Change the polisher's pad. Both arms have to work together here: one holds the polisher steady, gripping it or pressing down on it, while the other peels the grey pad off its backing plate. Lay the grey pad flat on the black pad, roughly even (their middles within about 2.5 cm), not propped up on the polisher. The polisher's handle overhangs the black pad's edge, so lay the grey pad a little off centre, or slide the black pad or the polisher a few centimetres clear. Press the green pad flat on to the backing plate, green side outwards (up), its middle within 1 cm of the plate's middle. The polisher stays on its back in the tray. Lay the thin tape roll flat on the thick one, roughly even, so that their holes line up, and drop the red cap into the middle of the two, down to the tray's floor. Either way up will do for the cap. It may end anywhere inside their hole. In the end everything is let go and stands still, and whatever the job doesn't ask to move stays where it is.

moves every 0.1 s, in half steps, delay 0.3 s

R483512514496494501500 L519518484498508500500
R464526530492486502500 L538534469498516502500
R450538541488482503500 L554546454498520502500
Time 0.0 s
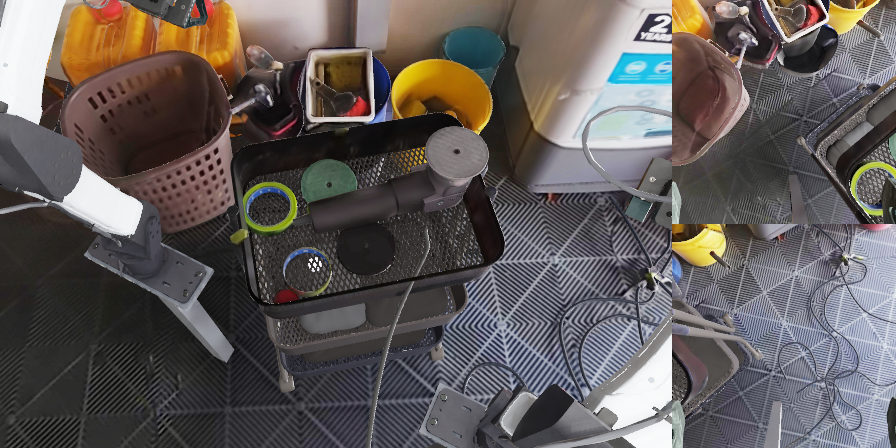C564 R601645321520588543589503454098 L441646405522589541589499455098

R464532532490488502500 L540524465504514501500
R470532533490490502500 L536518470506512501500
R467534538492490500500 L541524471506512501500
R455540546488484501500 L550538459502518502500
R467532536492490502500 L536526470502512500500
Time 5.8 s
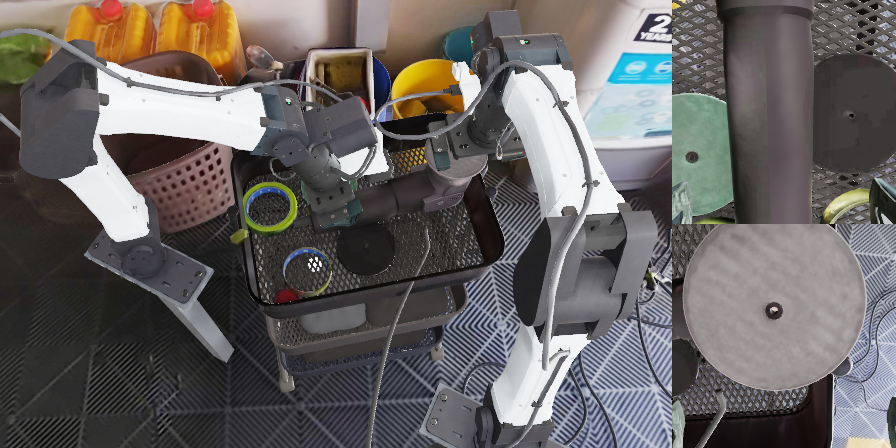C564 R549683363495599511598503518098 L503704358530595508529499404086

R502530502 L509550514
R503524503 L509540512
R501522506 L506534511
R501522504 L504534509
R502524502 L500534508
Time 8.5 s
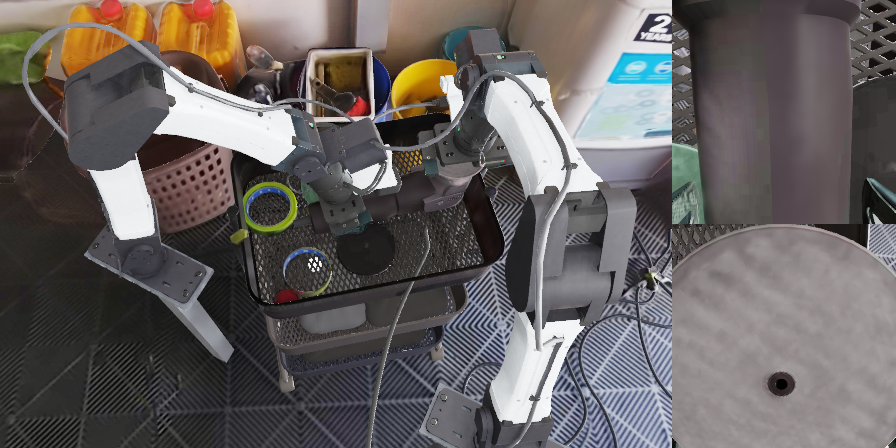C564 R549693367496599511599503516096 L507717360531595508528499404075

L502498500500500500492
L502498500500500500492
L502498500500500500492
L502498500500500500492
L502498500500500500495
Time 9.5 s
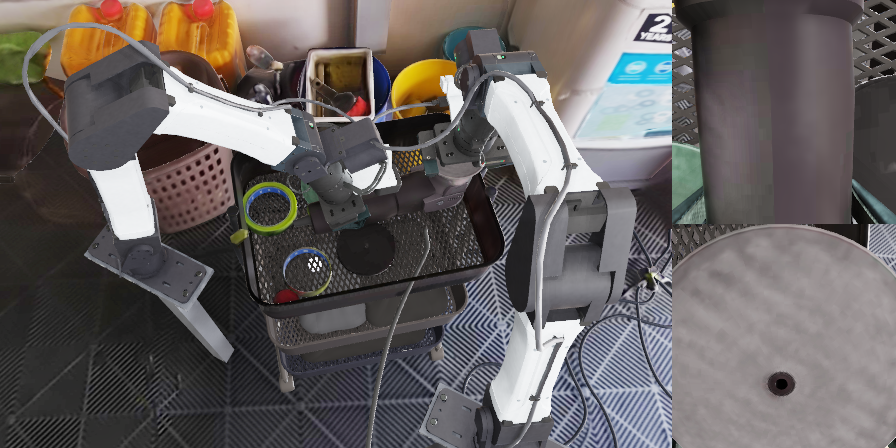C564 R548693367496599511599503516096 L507717360531595508528499404061

R497484497496498521500
R497478495497498517500
R499472494498498509500
R499472494
R500474492498498500500
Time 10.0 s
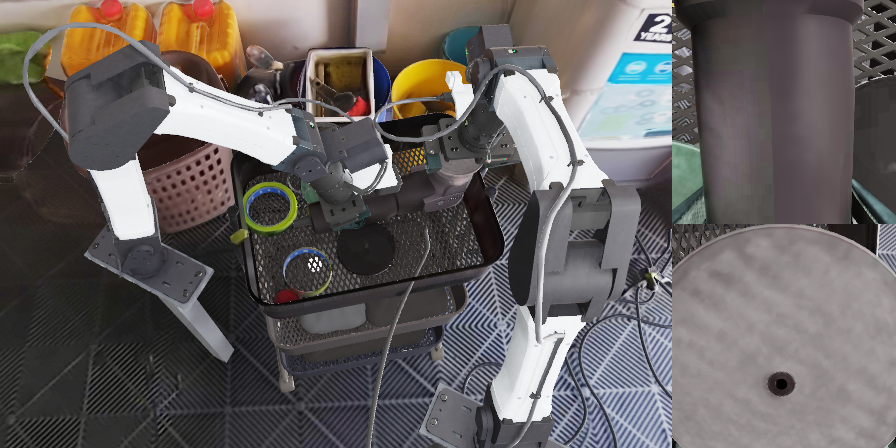C564 R548691368486599509598513515096 L507717360531595508528499404061

R501482485
R503484483495498497500
R505482487497498495500
R506486489
R504490489
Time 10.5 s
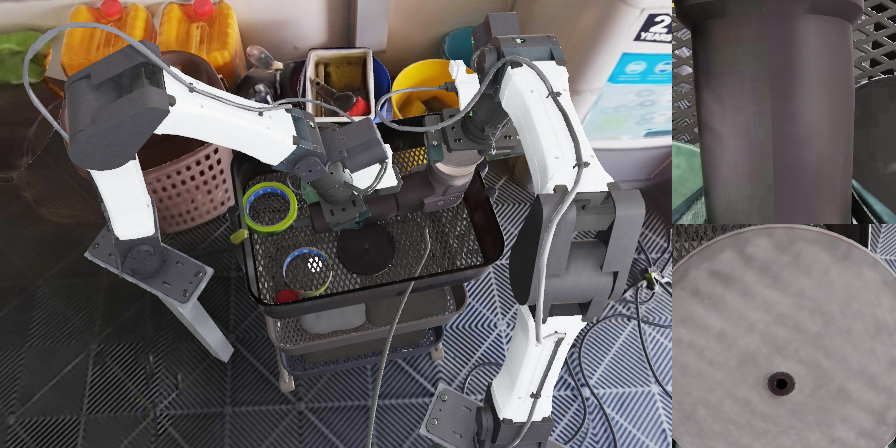C564 R548686369485598511598514515096 L507717360531595508528499404061

R503496487
R504498489
R502498489
R502498489
R502498491
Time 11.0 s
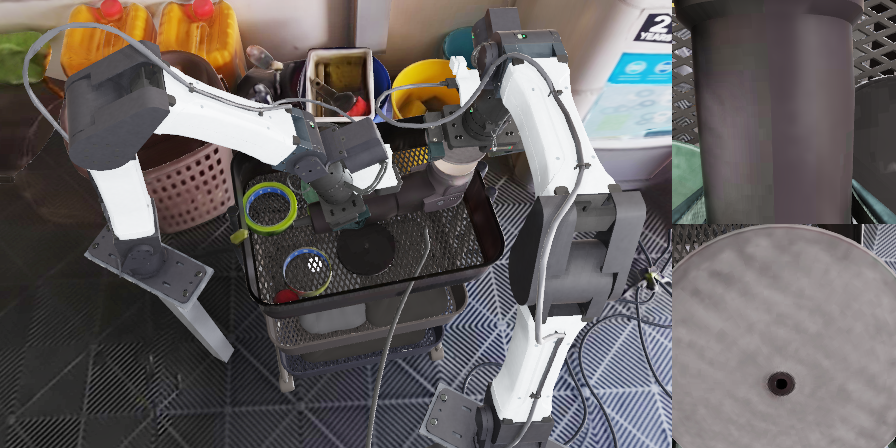C564 R548685369486598511598512515096 L507717360531595508528499404061

R503498493
R501498494
R501496496
hold
hold
R500496502
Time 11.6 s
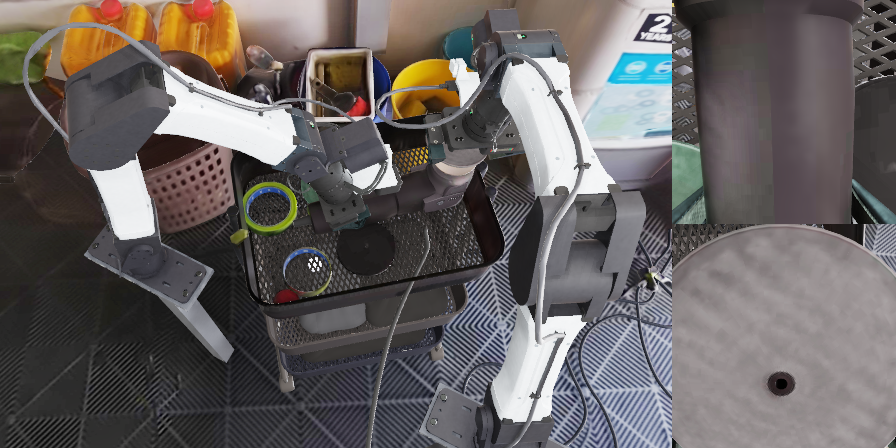C564 R548685367486599509598512516096 L507717360531595508528499404061

hold
R500496502
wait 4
L500498500500500498515
L500498502500500498515
L500500500500500500510
hold
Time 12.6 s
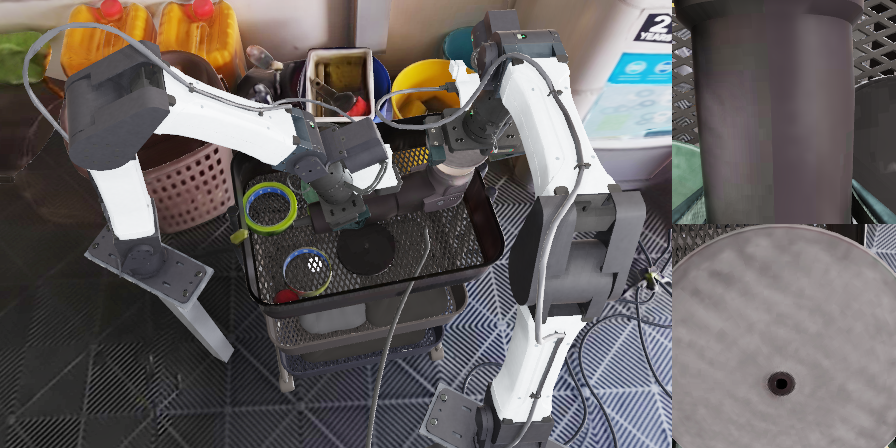C564 R548685367486599509598512516096 L507717360531595508528499404065

hold
hold
L498462498498494502500
L496422499497490503500
L496398499493474508500
L487396497490462510500
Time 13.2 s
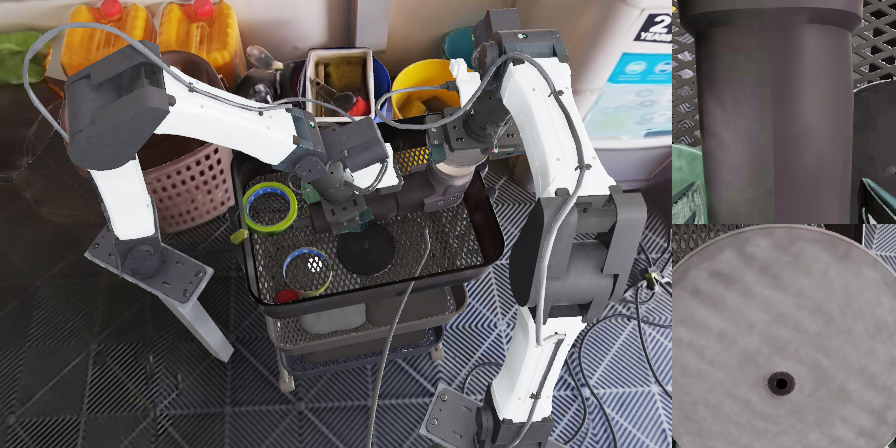C564 R548685367486599509598512516096 L507716360531595508529499404075

L468428484487452517500
L449460470485448524500
L435486457483446528506
L434492451485444526506
L433502447486442521507
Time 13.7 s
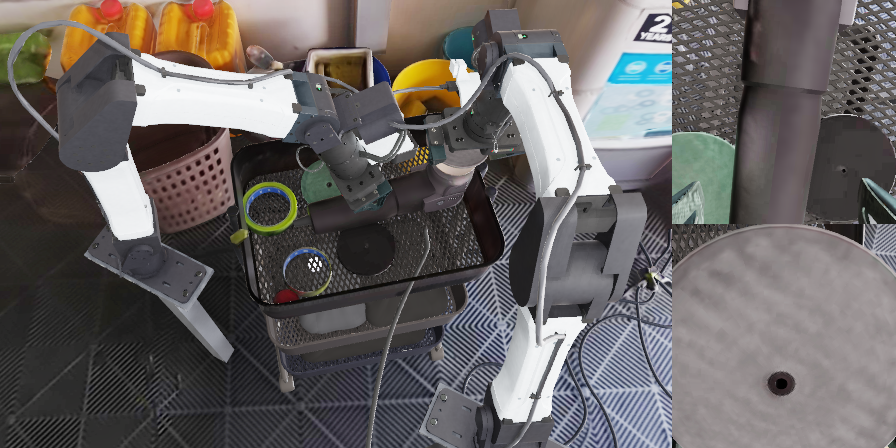C564 R548685367486599509598512516096 L511699361530595509545494411075

L433508445488442521500
L430516441490442519507
L425526438490440521505
L426530442490444521507
L434524451492448518505
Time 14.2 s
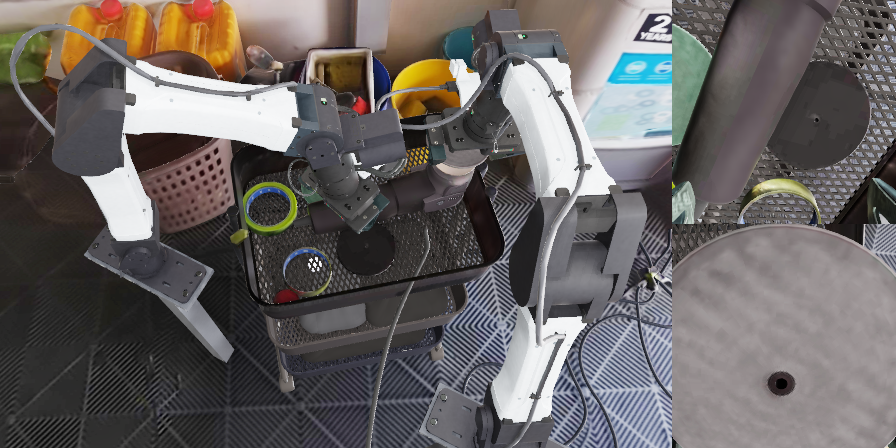C564 R548685367486599509598512516096 L503699349517598505571491430086

L443518461493454516500
L453510473495468513500
L456510477496474511500
L455510479496478511500
L455510479497480513500
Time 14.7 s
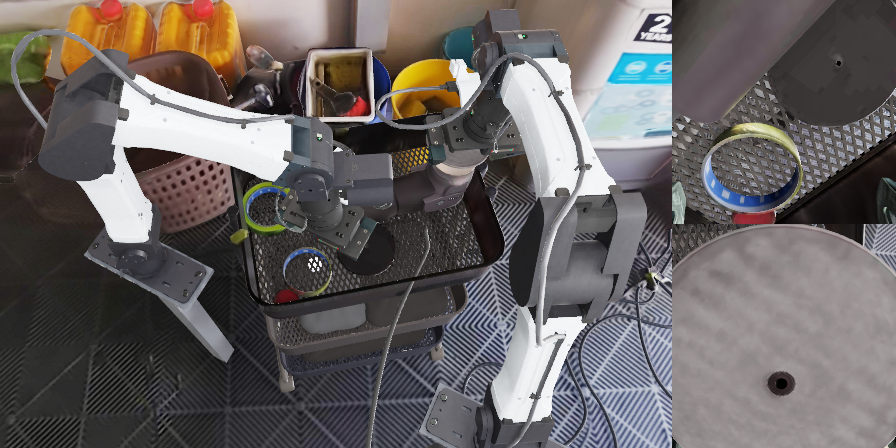C564 R548685367486599509598512516096 L495703339508600502589494454094

L459508480496484511500
L461508482498486511500
L459510482499486513500
L462508484498486511500
L462508486498488511500
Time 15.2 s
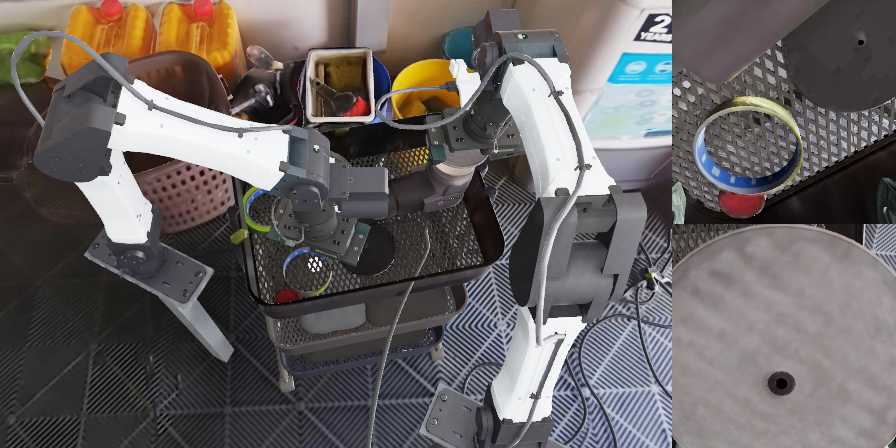C564 R548685367486599509598512516096 L492705334505600500594495467094

L463506491498492511500
L468504495500496510500
L471502498500498508500
L469502498502500508500
L469502498502500508500
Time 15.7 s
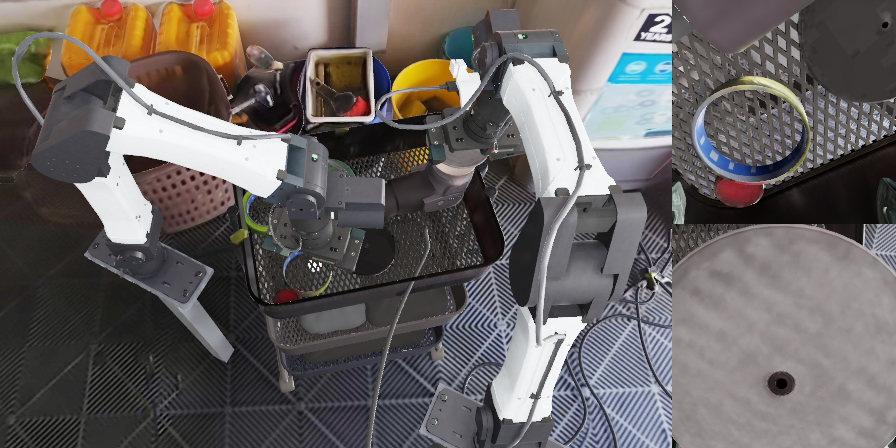C564 R548685367486599509598512516096 L491706332503600498596496473094

L471502500502500508500
L476500501502500508500
L482502502501500506500
L486502501
L492500502
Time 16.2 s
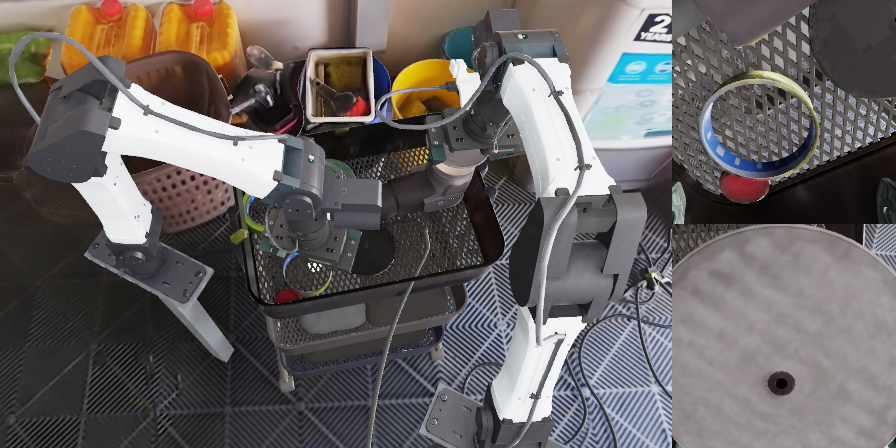C564 R548685367486599509598512516096 L489706332502600498596498474094

hold
hold
hold
hold
L498524502
